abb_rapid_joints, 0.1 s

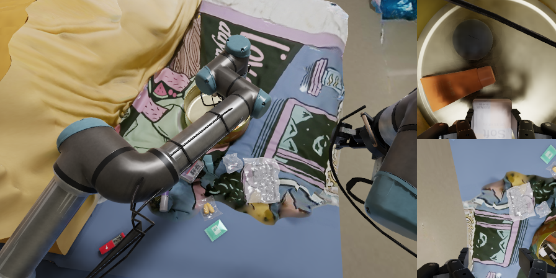R joints 68 -107 99 -101 -85 -13, 471 -328 388, 32 -4 -95, 14 99 1, 68. L joints 57 -27 37 -100 -90 22, 804 -47 15, 1 -1 -100, 81 58 1, 50. Camera 140 -76 914, 49 9 -86, 18 -98 0
T_ROB_R: MoveAbsJ [68.3,-106.6,99.0,-100.6,-85.3,-13.1], vmax, fine, tool0;
T_ROB_R: g_MoveTo 68.4;
T_ROB_L: MoveAbsJ [57.4,-27.1,36.5,-100.2,-89.8,22.2], vmax, fine, tool0;
T_ROB_L: g_MoveTo 49.9;

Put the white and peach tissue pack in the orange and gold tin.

T_ROB_R: g_MoveTo 68.6;
T_ROB_L: MoveAbsJ [57.4,-27.7,35.0,-98.0,-89.8,22.2], vmax, fine, tool0;
T_ROB_L: g_MoveTo 79.9;
